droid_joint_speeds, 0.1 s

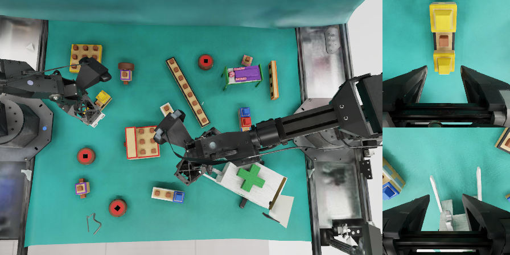R joints 13 16 6 1 69 52, -100 -67 114, 0 -1 -100, 78 -63 1, 48. L joints 13 -13 55 -1 48 -39, 45 267 55, -1 1 -100, -61 -79 -1, 47. Camera -145 -12 826, 18 -5 -98, 0 -100 5

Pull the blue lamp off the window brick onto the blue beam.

[0.20, 0.28, -0.46, 0.02, 0.13, -0.38, 0.27, 0.00, 0.00, 0.00, 0.00, 0.00, 0.00, 0.27]
